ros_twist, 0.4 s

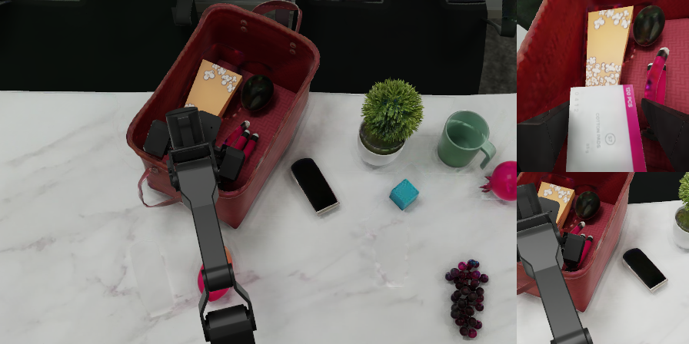R 619 -69 124, 62 -14 -77, -53 -80 -28, 77. Camera -27 14 1504, 37 -12 -92, -32 -95 0

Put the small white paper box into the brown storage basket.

twist: {linear: {x: 0.000, y: 0.010, z: 0.019}, angular: {x: -0.01, y: -0.01, z: 0.01}}
gripper: {position: 0.075}
